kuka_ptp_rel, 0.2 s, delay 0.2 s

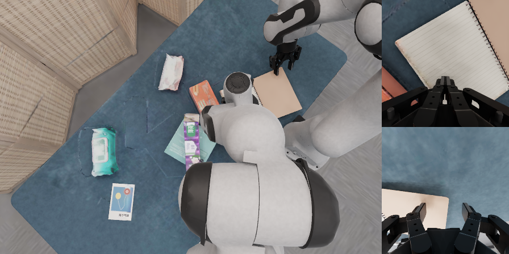R joints -8 12 -23 -147 -1 128 -54, 249 -428 45, -48 19 -85, -38 -93 1, 59. L joints -29 18 -24 -142 -12 164 -25, 281 -156 45, -9 -18 -98, -85 -50 17, 1. Camera 232 166 956, 13 -13 -98, -71 -70 -1

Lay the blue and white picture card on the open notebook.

R: PTP_REL {A1 0.22, A2 -3.61, A3 -1.01, A4 -0.26, A5 -2.08, A6 -2.91, A7 1.00}
R: GRIP(58.9)
L: PTP_REL {A1 1.61, A2 -5.28, A3 0.35, A4 -0.63, A5 -2.52, A6 -4.81, A7 3.08}
L: GRIP(41.3)
